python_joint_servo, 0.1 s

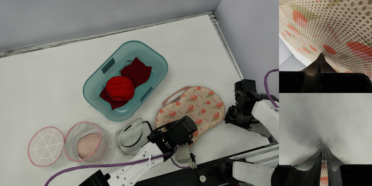R joints -22 86 41 -50 19 110, 189 -411 19, -19 -28 -94, -74 67 -5, 9. L joints -69 127 87 -13 6 108, 227 -212 38, 14 -60 -79, 1 80 -60, 0. Camera 141 -3 792, 32 -8 -94, -25 -97 0
right.servo_j([-0.385, 1.505, 0.724, -0.873, 0.329, 1.928])
right.gripper.move(0.009)
left.servo_j([-1.205, 2.209, 1.519, -0.219, 0.109, 1.883])
left.gripper.move(0.000)

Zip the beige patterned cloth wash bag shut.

right.servo_j([-0.362, 1.460, 0.688, -0.955, 0.253, 2.025])
right.gripper.move(0.000)
left.servo_j([-1.205, 2.228, 1.503, -0.278, 0.113, 1.871])
